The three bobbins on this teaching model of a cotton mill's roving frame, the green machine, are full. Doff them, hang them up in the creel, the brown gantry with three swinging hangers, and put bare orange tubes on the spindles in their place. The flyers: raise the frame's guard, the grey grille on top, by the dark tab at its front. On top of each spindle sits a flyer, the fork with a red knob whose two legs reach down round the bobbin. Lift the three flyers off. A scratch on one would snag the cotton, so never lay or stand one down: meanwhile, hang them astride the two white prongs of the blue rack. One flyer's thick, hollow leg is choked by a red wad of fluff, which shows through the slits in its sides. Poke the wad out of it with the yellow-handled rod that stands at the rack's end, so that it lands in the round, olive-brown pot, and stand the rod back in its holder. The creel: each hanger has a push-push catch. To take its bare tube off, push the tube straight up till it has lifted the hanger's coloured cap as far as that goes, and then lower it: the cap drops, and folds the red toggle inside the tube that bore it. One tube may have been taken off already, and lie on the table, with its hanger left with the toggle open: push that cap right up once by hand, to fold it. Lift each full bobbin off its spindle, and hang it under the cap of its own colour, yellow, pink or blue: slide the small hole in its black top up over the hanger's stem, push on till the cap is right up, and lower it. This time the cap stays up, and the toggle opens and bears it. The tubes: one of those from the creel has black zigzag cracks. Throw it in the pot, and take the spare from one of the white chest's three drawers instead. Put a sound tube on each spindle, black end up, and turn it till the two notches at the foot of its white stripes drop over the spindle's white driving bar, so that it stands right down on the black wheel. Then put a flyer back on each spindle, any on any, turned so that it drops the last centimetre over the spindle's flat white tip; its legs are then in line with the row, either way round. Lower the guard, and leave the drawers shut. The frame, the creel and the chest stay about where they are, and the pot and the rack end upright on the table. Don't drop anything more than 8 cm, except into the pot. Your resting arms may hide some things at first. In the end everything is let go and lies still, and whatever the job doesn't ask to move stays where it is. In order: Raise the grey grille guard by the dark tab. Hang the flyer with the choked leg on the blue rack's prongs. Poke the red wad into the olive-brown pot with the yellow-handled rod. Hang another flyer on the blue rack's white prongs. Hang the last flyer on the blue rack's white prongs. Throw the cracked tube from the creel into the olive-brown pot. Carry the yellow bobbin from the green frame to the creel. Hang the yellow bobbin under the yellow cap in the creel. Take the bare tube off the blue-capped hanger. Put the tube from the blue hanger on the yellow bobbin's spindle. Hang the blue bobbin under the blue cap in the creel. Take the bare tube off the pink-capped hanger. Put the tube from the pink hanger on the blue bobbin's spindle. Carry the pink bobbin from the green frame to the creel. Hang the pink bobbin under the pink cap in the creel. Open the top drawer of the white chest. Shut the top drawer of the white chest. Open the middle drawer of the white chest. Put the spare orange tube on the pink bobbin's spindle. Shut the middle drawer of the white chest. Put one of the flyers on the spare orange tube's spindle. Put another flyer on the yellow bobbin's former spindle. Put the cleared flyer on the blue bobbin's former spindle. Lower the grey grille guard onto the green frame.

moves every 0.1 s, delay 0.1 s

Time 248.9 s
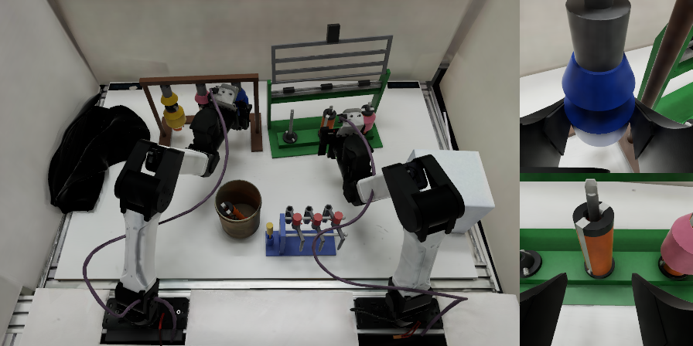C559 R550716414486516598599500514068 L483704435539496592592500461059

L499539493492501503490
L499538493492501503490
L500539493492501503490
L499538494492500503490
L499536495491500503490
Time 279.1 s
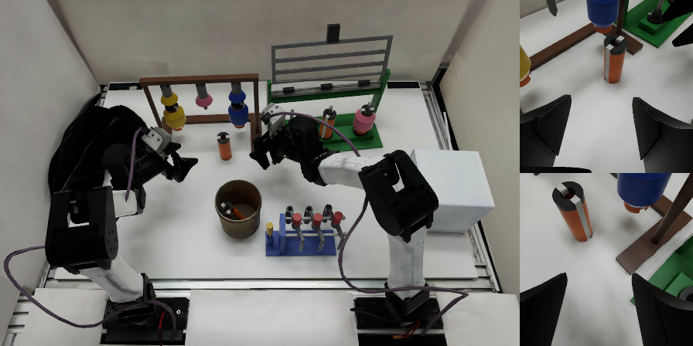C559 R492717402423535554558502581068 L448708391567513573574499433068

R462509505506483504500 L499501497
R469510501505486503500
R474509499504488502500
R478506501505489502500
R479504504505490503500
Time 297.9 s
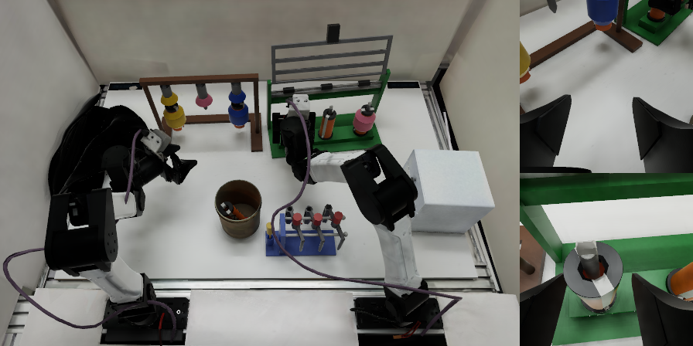C559 R520719424498527596600499503068 L447708391567513573574499433068

R504494463
R507487458499502500500
R508477461499501501500
R519474472497502501500
R531481478493503498500
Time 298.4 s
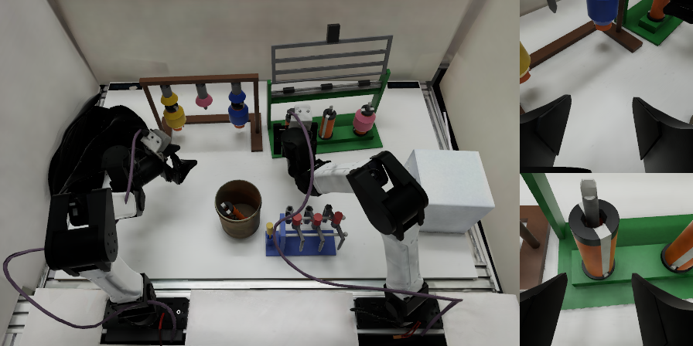C559 R522716413496529596600500504068 L447708391567513573574499433068

R532492482491504495505
R529503484489503494505
R527512485489501494505
R524516484489499494500
R532516484490498495500
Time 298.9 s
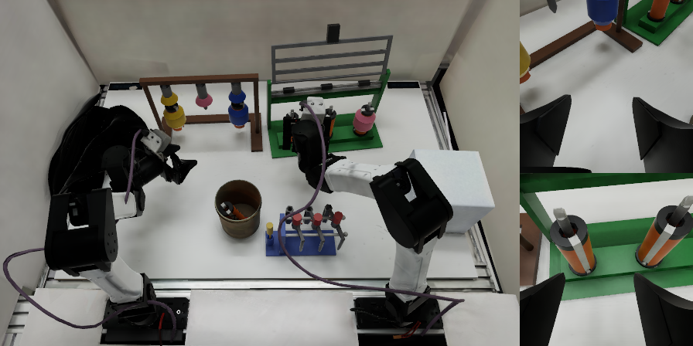C559 R529711410500534594600498501073 L447708391567513573574499433068

R539514484491498495500
R546512485493498495507
R549512486494497495507
R544511486496496495505
R542509490499496496500
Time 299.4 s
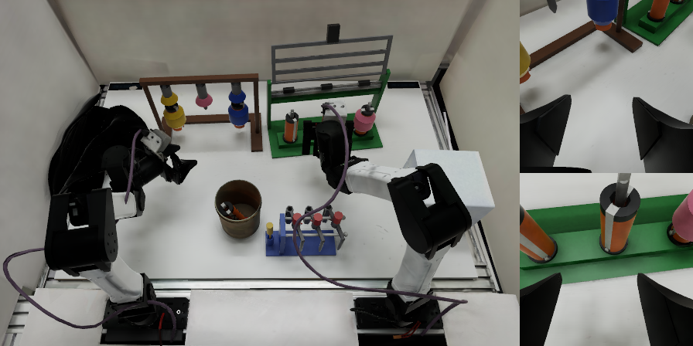C559 R547715408502541591600497499080 L447708391567513573574499433068

R540505494502496497500
R540502498504496498500
R540499505507497499500
R535496510509498500500
R528495513510498500500
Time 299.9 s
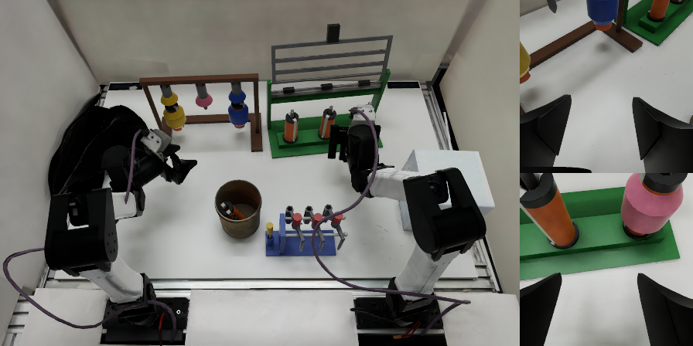C559 R564718409503538592600498498080 L447708391567513573574499433068

R516499509507497499500
R511507507504497498500
R509512506502498498500
R509512506501499498500
R509511506501499498500
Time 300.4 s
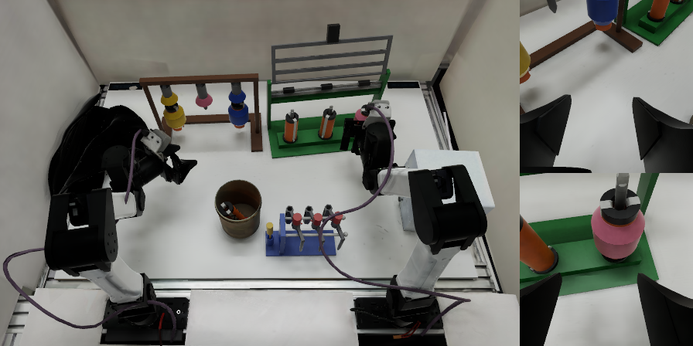C559 R570716414503530595600500497080 L447708391567513573574499433068

R510507506
R506503505502499497500
R505501506502499497500
R505500507503500497500
R507501508502501498500
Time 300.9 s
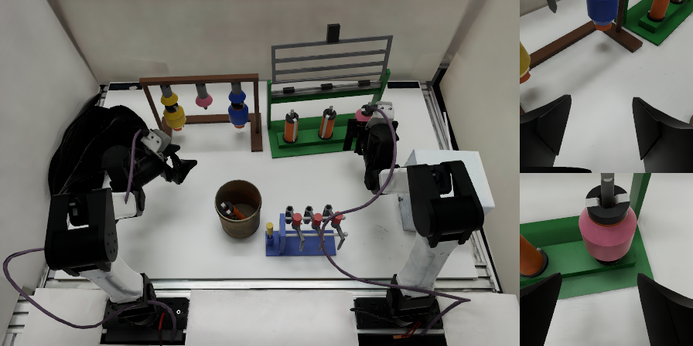C559 R573717416504529596600500496080 L447708391567513573574499433068

R508502507502501498500
R506503505
R504502503
R502502502
R501502501
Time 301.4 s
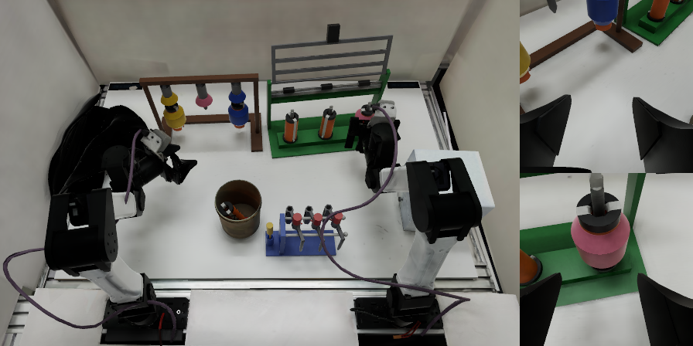C559 R574718417505528596600500494080 L447708391567513573574499433068

R501502501
R501502501
R501503500
R501502500
hold
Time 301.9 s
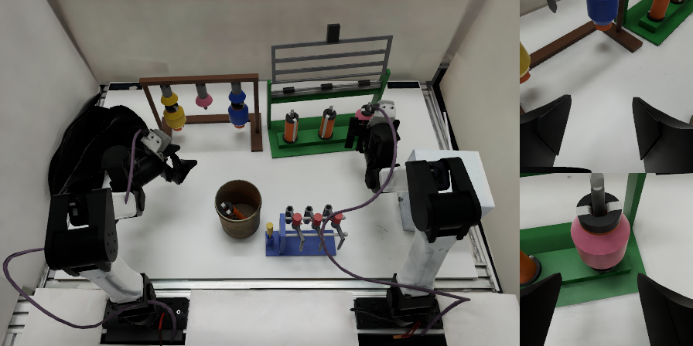C559 R575718417505527596600499495080 L447708391567513573574499433068

hold
hold
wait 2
R500501505
R500502511
R501502519
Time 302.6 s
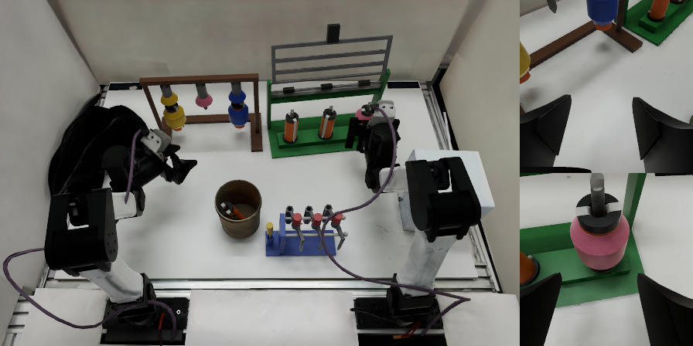C559 R575718420505527596600498495080 L447708391567513573574499433068

R502503522500499499500
R502503519
R502505514
R501505511
R500505509
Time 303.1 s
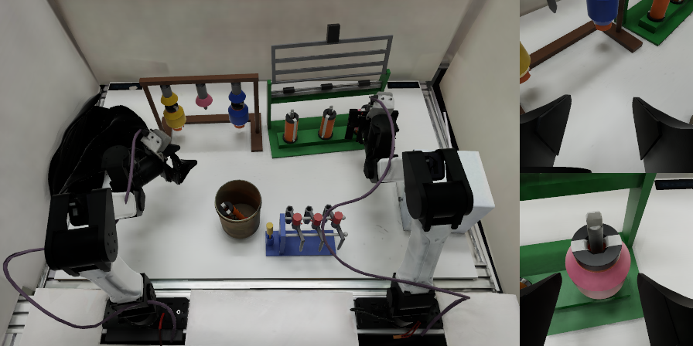C559 R576718427505524597600498495080 L447708391567513573574499433068

R500507508497500500500
R500508505496500500500
R501509505496500500500
R501509505496500500500
R501508505496501500500
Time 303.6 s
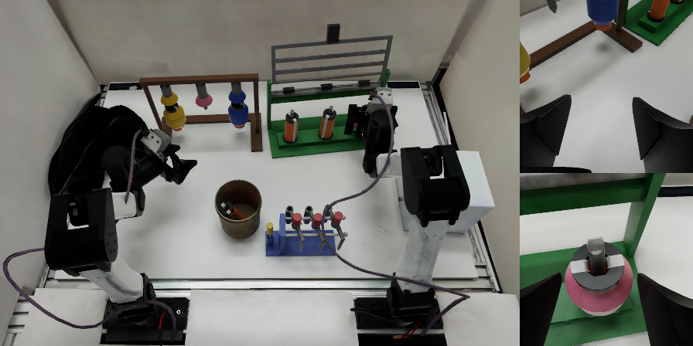C559 R576717431505524597600498495080 L447708391567513573574499433068

R501508502496501500500
R500508499496500500500
R500508498496500500500
R500508497496500500500
R500507497496501500500
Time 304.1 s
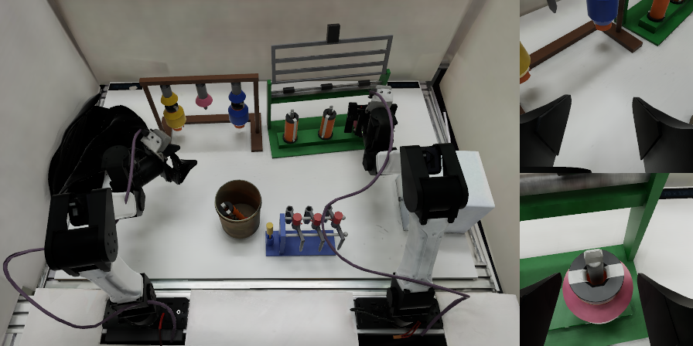C559 R576718432505524597600498495080 L447708391567513573574499433068

R500507498497500500500
R500504499498500500460
R500502500499500500460
R500500500500500500460
R500499500500500500460
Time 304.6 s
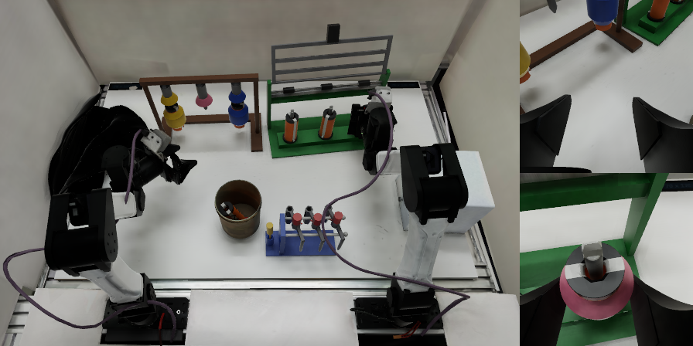C559 R576720431505527596600497495060 L447708391567513573574499433068

R500500500500500500460
R500500500500500500460
hold
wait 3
R500493500502500500508
R500487500504500500500
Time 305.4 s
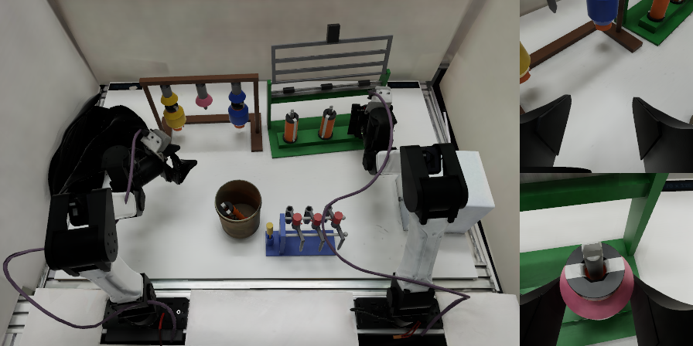C559 R576720431505527596600497495060 L447708391567513573574499433068

R501482500504500500500
R500477500504500500500
R500478500504500500500
R500478500504500500500
R500478500504500500500
R500478500504500500500
R500478500504500500500
R500479500504500500500
R500483501504500500500
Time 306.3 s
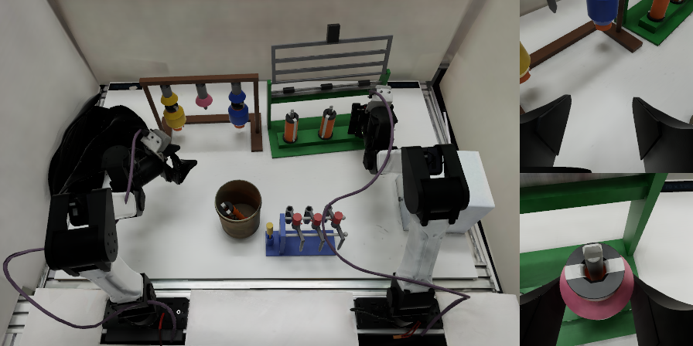C559 R576716431505527596600498495060 L447708391567513573574499433068

R500491501
hold
R500502501
R500502501
R500502501
R500502500
R500502500
R500502500
R500502500
R500502500
R500502500
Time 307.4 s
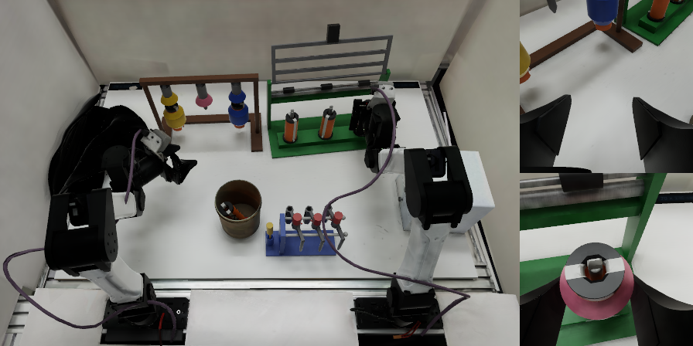C559 R576713431505524597600498495060 L447708391567513573574499433068

R500503500
R500503500
R500504500
R500504500
R500504500
R500504500
R500504500
R500498499499500500490
R500491499
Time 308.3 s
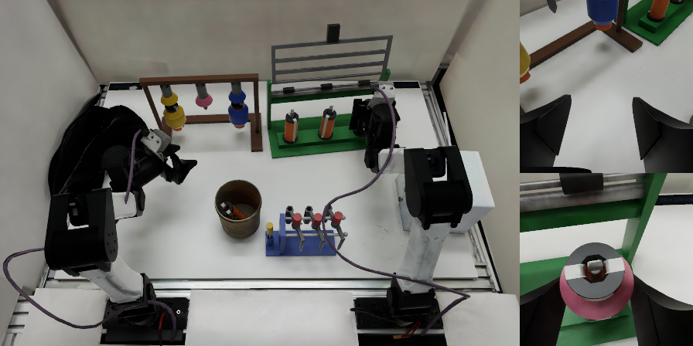C559 R576713431505524597600498495060 L447708391567513573574499433068

R500474499
R500459499
R500437499499500500490
R499417498
R500413497500500500490
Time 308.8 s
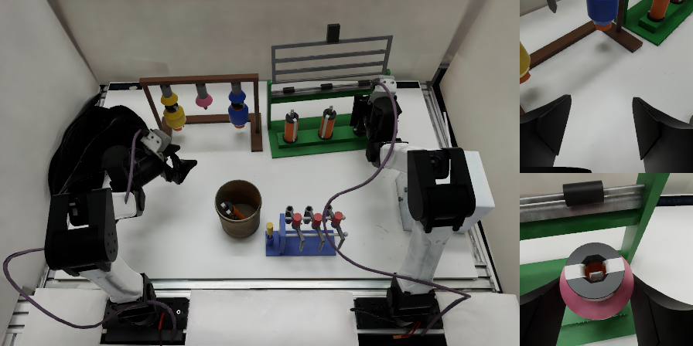C559 R576703432505525597600498495060 L447708391567513573574499433068

R500422493
R500443491495500500490
R500456490494500500490
R494473485492498500490
R489482480493497501490
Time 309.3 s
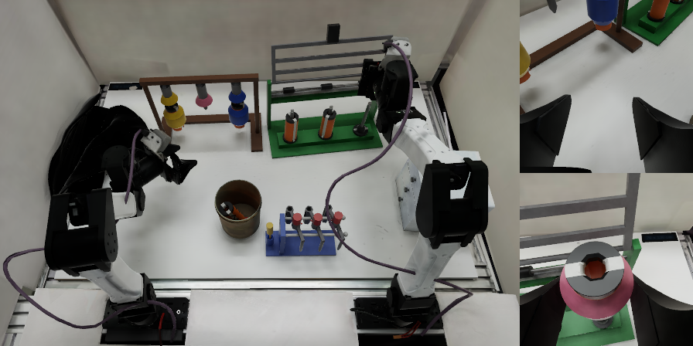C559 R576679434505524597600498495060 L447708391567513573574499433068

R477491472494495502490
R467494468496492503490
R469494472498493503490
R465501471497491503490
R465505472496491503490
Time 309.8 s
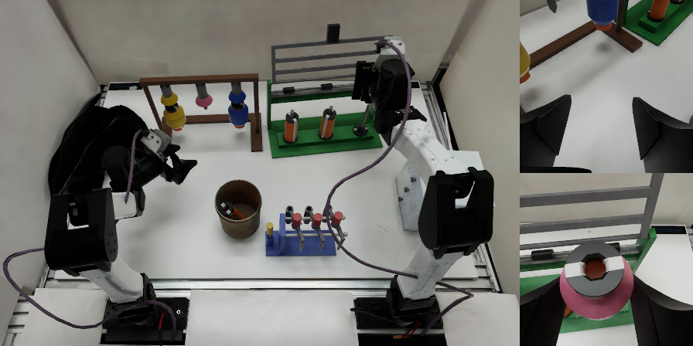C559 R568678427499528596600497502060 L447708391567513573574499433068

R460509468495490504490
R467504473497492504490
R466501474497491504490
R465501474498491504490
R459505472497489504490
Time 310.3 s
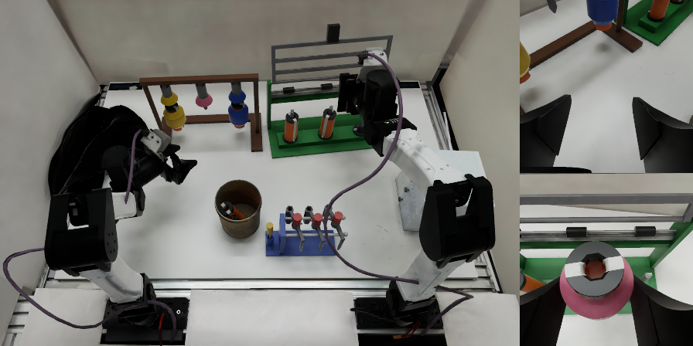C559 R556682421488531594599499513060 L447708391567513573574499433068

R465504475497490504490
R464502477498489504490
R464501478498489504490
R457503475498487503490
R463500479499489503490
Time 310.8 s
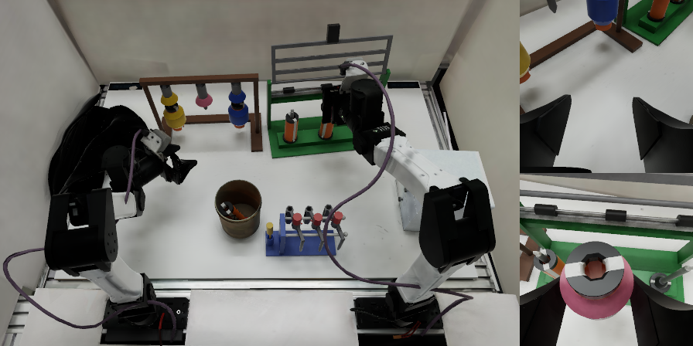C559 R543686415476535590597500526060 L447708391567513573574499433068

R462500480500488503490
R463501482500488503490
R457504482500486503490
R464503484500488503490
R462508486499487502490
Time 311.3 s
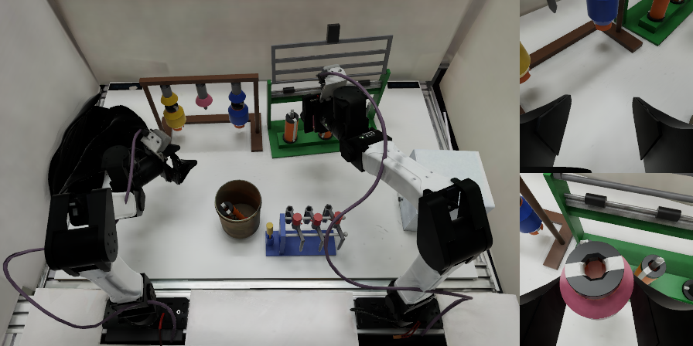C559 R528687409461534586591502540060 L447708391567513573574499433068

R461514488498486501490
R454520488498485500490
R462516489498487500490
R460511491500487500490
R460506493502486501490
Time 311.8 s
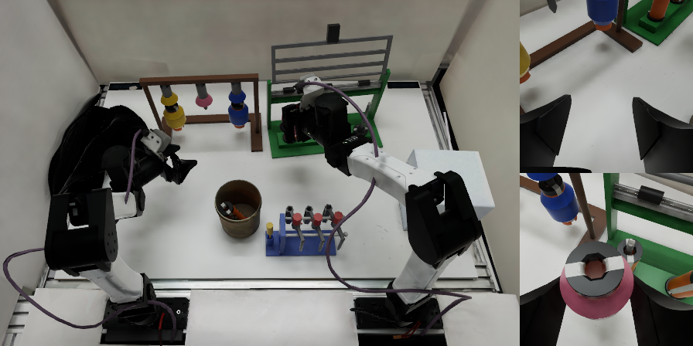C559 R515694406450537578585504553060 L447708391567513573574499433068

R453506495503484501490
R461502495503487502490
R460502495504486502490
R459502495504486502490
R453503497505485502490
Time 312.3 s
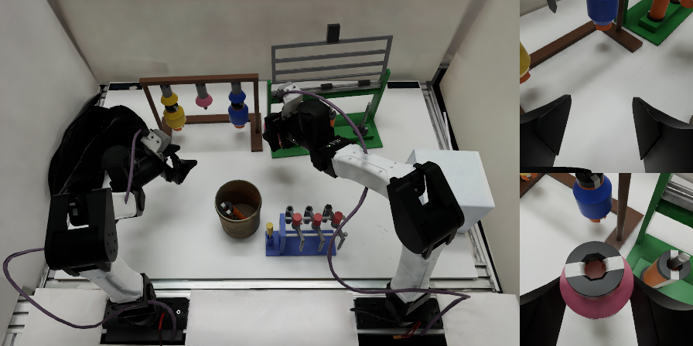C559 R503699405439536570576503565060 L447708391567513573574499433068

R461502496504487502490
R461505495504487502490
R461506495505486502490
R454507498506485503490
R462504496505488502490
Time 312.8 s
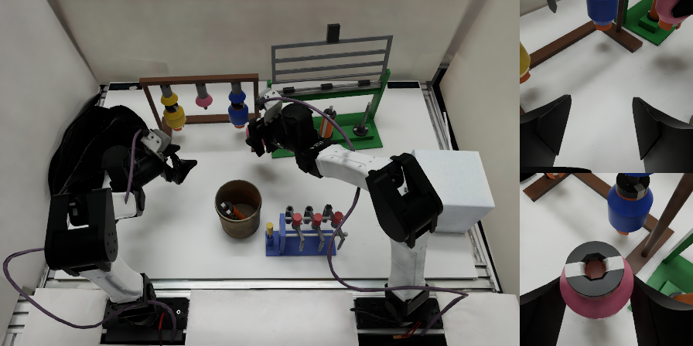C559 R489706405429534562566502575060 L447708391567513573574499433068

R462507495504487502490
R462507496505487503490
R458507499506486504490
R455515498505486503490
R456518496504486503490
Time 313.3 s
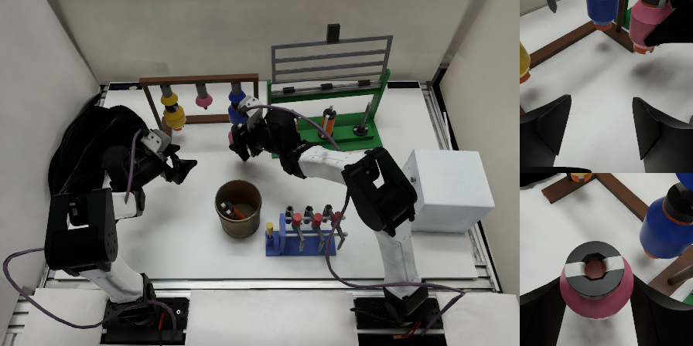C559 R477714406421531553556500583060 L447708391567513573574499433068

R466510496504489503490
R475508497504492503490
R482507498504495503490
R484503500504496503490
R487506498503497502490
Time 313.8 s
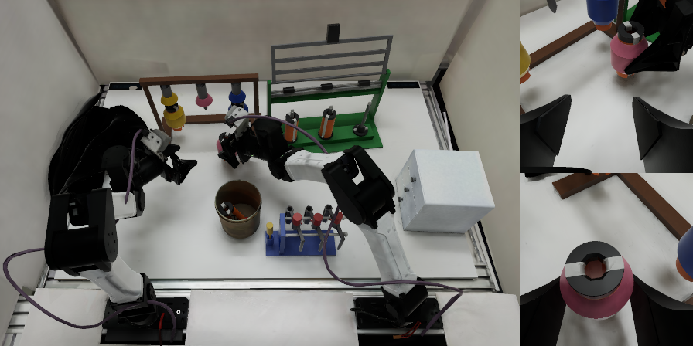C559 R469722406417529548549499587060 L447708391567513573574499433068

R489506496502497502490
R491504496502498502490
R492501496502498502490
R493503496
R493505495
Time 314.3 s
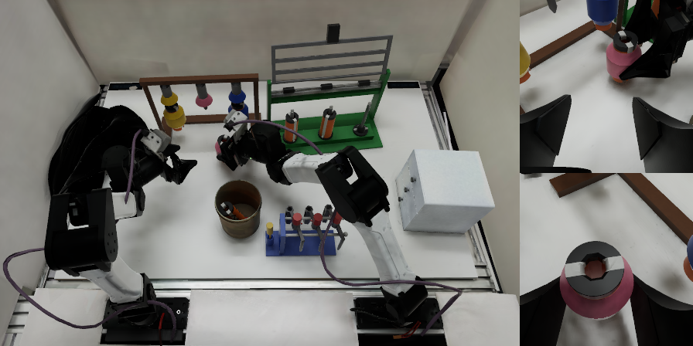C559 R468725407416527548549498587060 L447708391567513573574499433068

R494506494
R494509494
R494509494
R494508493
R495506493
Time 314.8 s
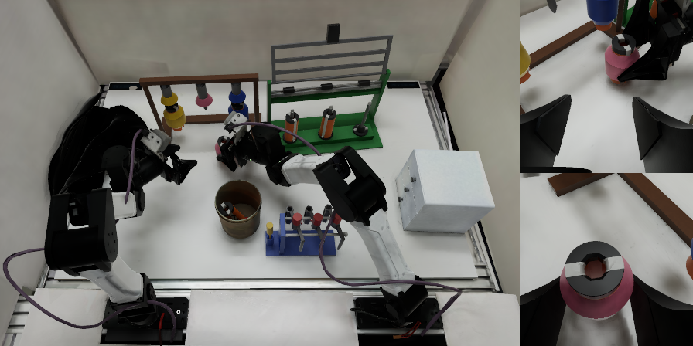C559 R468727407416527548549498587060 L447708391567513573574499433068

R495503493
R495503493
R495504493
R495504493
R496504493
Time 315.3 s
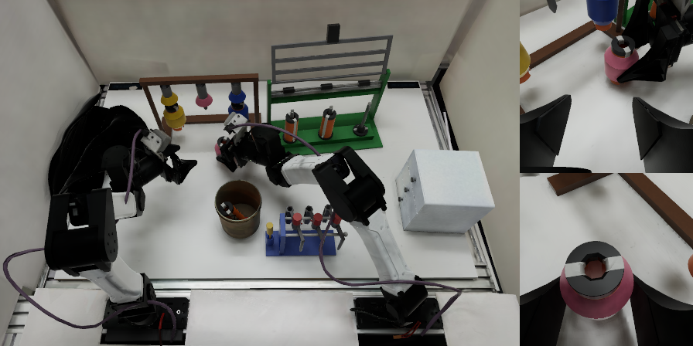C559 R467727407416526548549498587060 L447708391567513573574499433068

R497503495
R499503496
R501503498
R502503499
R502503499
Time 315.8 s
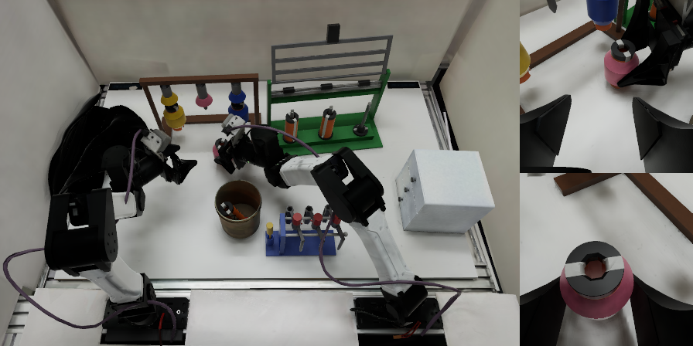C559 R466727405415526546548498588060 L447708391567513573574499433068

R502503499
R502503500
R502503500
R501503500
R501502500
R501503500
R501503500
R501502500
R501502500
R501502500
R501502499
R501502500
R501502500
R501502500
R501502500499500499526
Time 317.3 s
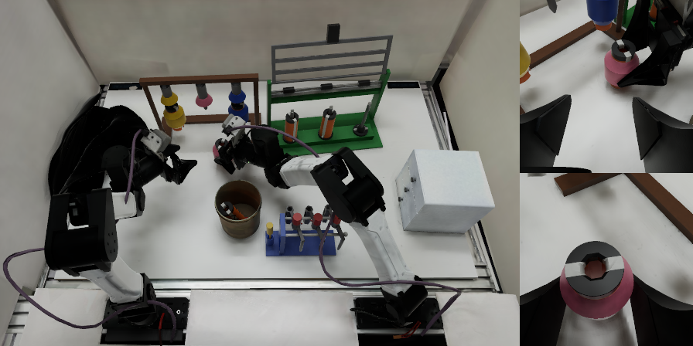C559 R466727405415526546548498588060 L447708391567513573574499433068

R501502499499500499526
R501502500499500499522
R500498501
R499495502
R499495502
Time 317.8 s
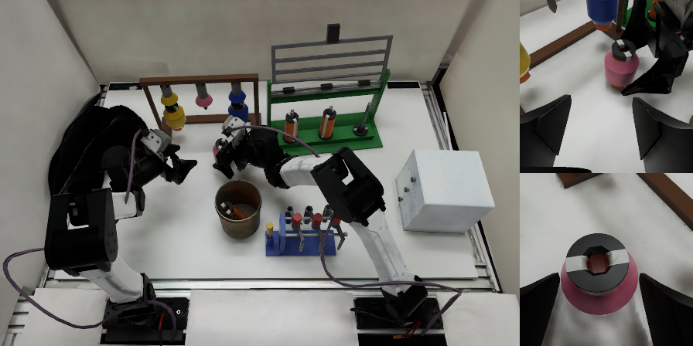C559 R466729404416529545547499588084 L447708391567513573574499433068

R499495503
R499495503
R499495503
R499495502
R499495502
R499495502
R499496502
R500496502
R500497502
R500498501
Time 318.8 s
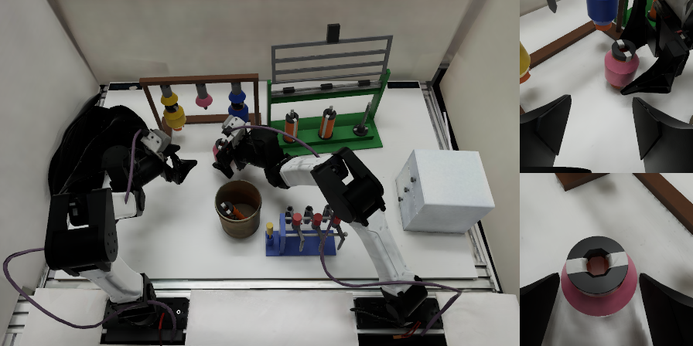C559 R466728405415528546547499588084 L447708391567513573574499433068

R500498501
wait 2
R505497497
R509495493501499501500 L500500499
R521492486 L504504501500502499500
R531486479 L507507502500503499500
R537468482502500501500 L514515505501506499508
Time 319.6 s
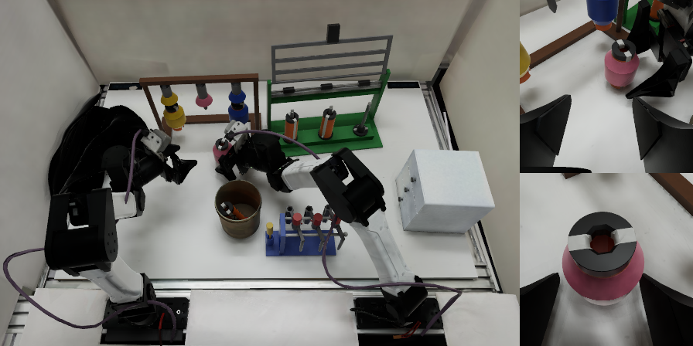C559 R471735400416532545547500588084 L447709391567513573574499433068

R537449490505501503500 L519520508501508499508
R527447496506501505500 L520515508503509499506
R527451496504503503500 L521511510504509499508
R528461494500504501500 L520505513507509499508
R534466492497506499500 L522507515508509499506
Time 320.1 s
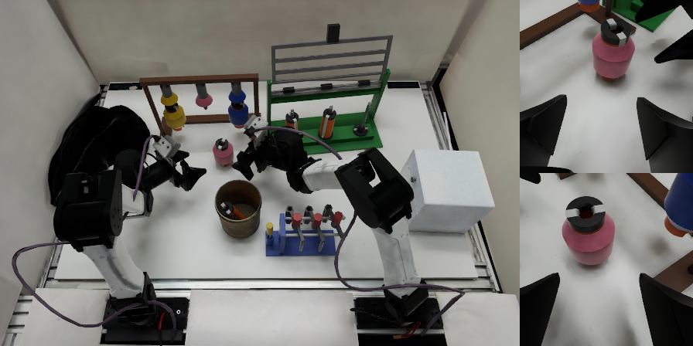C559 R483720399418527550551498586084 L453719393572515567569496427083

R526475493497505498500 L518504511506508499500
R527474490497506498500 L516503510506507499500
R525478485496506498500 L513499510506506499500
R527483481494507497500 L514500511506506499500
R522484484495506498500 L512502507504505499500
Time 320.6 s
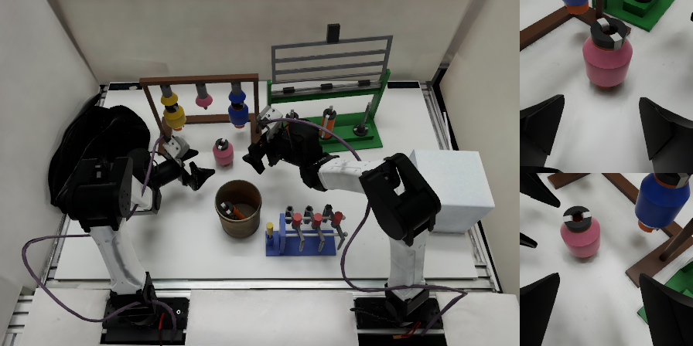C559 R492709397421528555556497582084 L458725396577513563563497423083

R517484485497504499500 L510500506503504499500
R515490486497503500500 L508497506504503499500
R515496485497502500500 L507496507504503499500
R514495487497501500500 L507497505503503499500
R512493489 L507498504502503499500
